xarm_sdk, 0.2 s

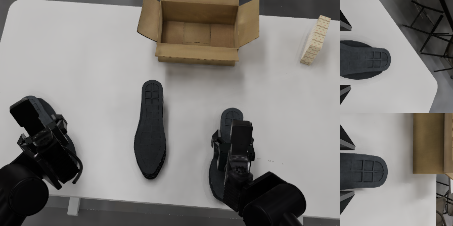R 502 -101 45, 76 6 -64, 8 -100 0, 61. L 431 376 101, 50 50 -71, 71 -71 -1, 79. Camera 142 6 1094, 36 5 -93, 15 -99 0
right.set_servo_cartesian([502.1, -101.2, 44.7, 179.7, -50.0, 5.0])
right.set_gripper_position(486)
left.set_servo_cartesian([430.6, 375.7, 100.9, -179.5, -44.9, 44.7])
left.set_gripper_position(626)

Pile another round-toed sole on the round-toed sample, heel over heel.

right.set_servo_cartesian([502.2, -101.4, 44.8, 179.7, -49.8, 5.0])
right.set_gripper_position(634)
left.set_servo_cartesian([430.9, 376.4, 101.1, -179.6, -44.9, 44.9])
left.set_gripper_position(634)
